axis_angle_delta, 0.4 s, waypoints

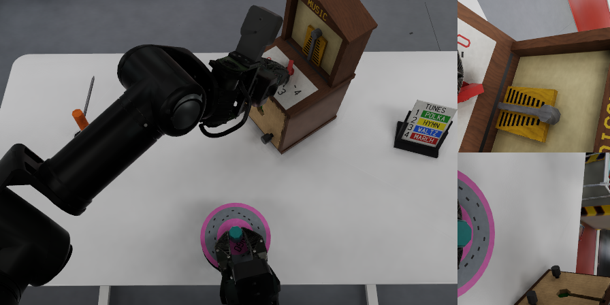R 334 -12 117, 85 17 -50, 21 -98 1, 24. L 648 -95 193, 65 -44 -61, -57 -82 -1, 0. Camera 139 -4 858, 44 1 -90, 0 -100 -1

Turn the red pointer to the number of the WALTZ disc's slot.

right position: 0.1 0.0 -0.1; rotation: 0.59 -0.77 -0.25 0.5; gripper: 0.0
left position: 0.0 0.0 0.0; rotation: 0.30 0.88 0.38 0.1
